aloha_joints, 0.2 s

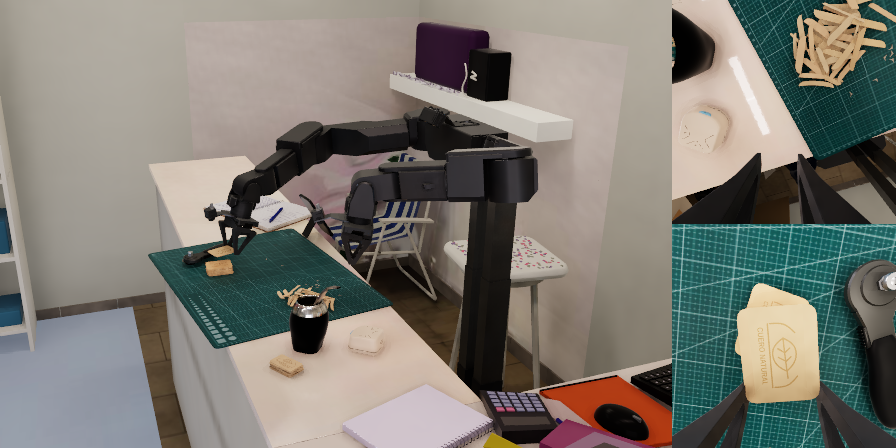R joints -85 13 96 -55 -93 -25 63, 645 -74 57, 29 8 -95, 29 -96 1, 51. L joints 110 -59 -113 102 102 19 -74, 448 314 154, 13 -6 -99, -36 -93 0, 28. Camera 982 1689 772, -32 -88 -34, -94 34 0
[1.922, -1.026, -1.976, 1.776, 1.774, 0.326, -1.284, 0.28, -1.477, 0.219, 1.675, -0.957, -1.629, -0.443, 1.097, 0.51]

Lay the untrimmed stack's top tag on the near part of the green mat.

[1.922, -1.026, -1.976, 1.776, 1.774, 0.326, -1.284, 0.28, -1.484, 0.299, 1.670, -1.191, -1.634, -0.580, 1.085, 0.47]
